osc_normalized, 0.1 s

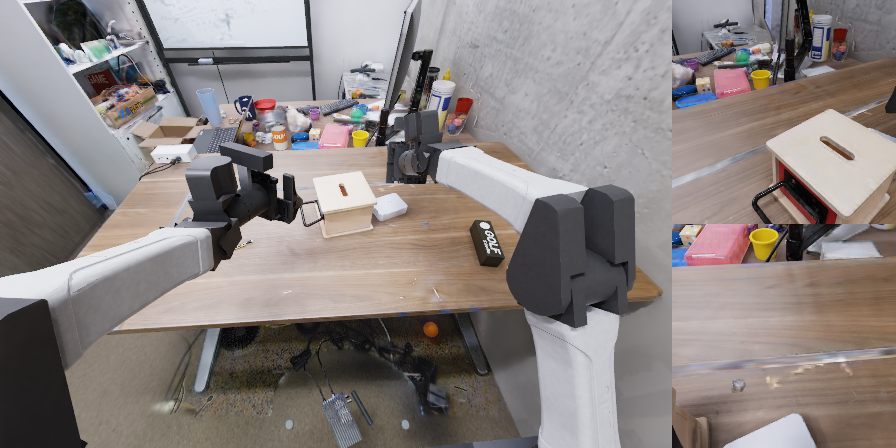R 618 -175 127, 82 -6 -56, -8 -100 -2, 49. L 508 127 174, 84 -49 -24, -51 -86 0, 72. Camera 71 42 542, 69 -5 -73, -8 -100 -1

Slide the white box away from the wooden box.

[0.098, 0.007, -0.042, -0.006, -0.049, 0.016, -0.36, 0.000, 0.000, 0.000, 0.000, 0.000, 0.000, -0.97]
